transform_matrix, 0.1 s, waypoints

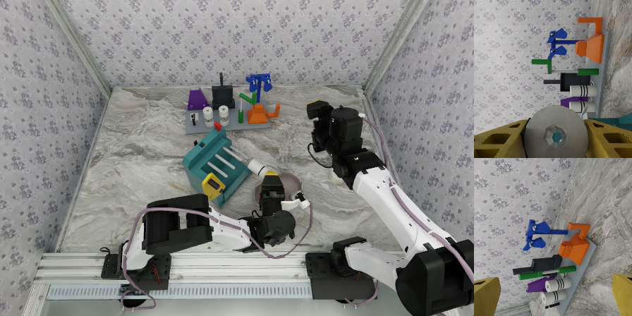R 371 -230 244, 89 13 -44, -39 -30 -87, 80. L 231 -97 151, 100 -1 -3, -3 -2 -100, 36. Camera -112 -3 855, 50 1 -86, 0 -100 -1
right matrix: 0.242 -0.391 0.888 0.371 -0.945 -0.301 0.125 -0.230 0.219 -0.870 -0.442 0.244; gripper: 0.080
left matrix: -0.012 -0.025 1.000 0.231 -1.000 -0.015 -0.013 -0.097 0.015 -1.000 -0.025 0.151; gripper: 0.036

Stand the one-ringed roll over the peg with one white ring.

right matrix: 0.237 -0.393 0.888 0.372 -0.947 -0.298 0.121 -0.230 0.217 -0.870 -0.443 0.244
left matrix: -0.009 -0.047 0.999 0.246 -0.990 -0.143 -0.016 -0.086 0.143 -0.989 -0.045 0.211; gripper: 0.000
